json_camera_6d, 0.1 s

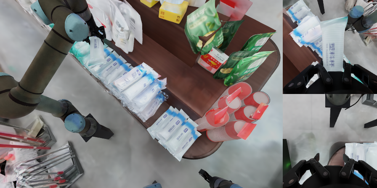R 391 507 800, 4 36 93, -71 -65 28, 88. L -255 -291 773, 4 37 93, -99 16 -2, 67. Camera 1188, -5 -36 -93
{"right": {"position": [0.391, 0.507, 0.800], "rotation": [-0.704, 0.672, -0.230, -0.709, -0.645, 0.284], "gripper": 0.088}, "left": {"position": [-0.255, -0.291, 0.773], "rotation": [0.154, 0.917, -0.369, -0.987, 0.159, -0.017], "gripper": 0.067}}

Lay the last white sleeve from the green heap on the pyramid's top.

{"right": {"position": [0.391, 0.507, 0.800], "rotation": [-0.704, 0.672, -0.230, -0.709, -0.645, 0.285], "gripper": 0.088}, "left": {"position": [-0.259, -0.196, 0.721], "rotation": [-0.253, 0.905, -0.342, -0.966, -0.221, 0.132], "gripper": 0.027}}
